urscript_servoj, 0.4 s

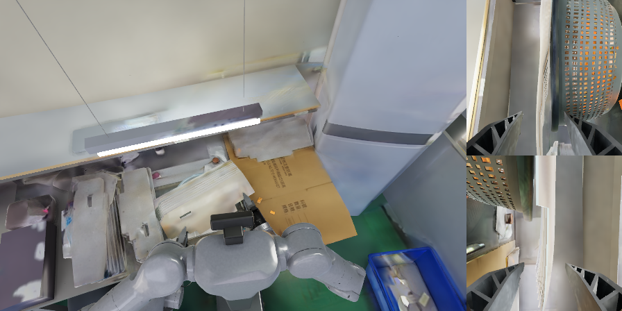R joints 71 51 -136 -105 -62 28 -36, 341 -69 99, 94 34 9, -7 -4 100, 39. L joints 144 -33 -60 -112 52 30 61, 215 201 108, 97 -26 4, 5 3 -100, 40. Camera -184 7 1273, 54 -4 -84, -11 -99 -3
servoj([1.2387, 0.8891, -2.3745, -1.8374, -1.0782, 0.4812, -0.6245]) # right
rq_move(135) # right
servoj([2.5128, -0.5807, -1.0417, -1.9522, 0.9113, 0.5287, 1.0573]) # left
rq_move(133) # left

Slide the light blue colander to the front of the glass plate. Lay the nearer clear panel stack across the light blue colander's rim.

servoj([1.2238, 0.8782, -2.3697, -1.8454, -1.0772, 0.4830, -0.6346]) # right
rq_move(119) # right
servoj([2.5276, -0.5777, -1.0435, -1.9513, 0.9112, 0.5321, 1.0767]) # left
rq_move(118) # left
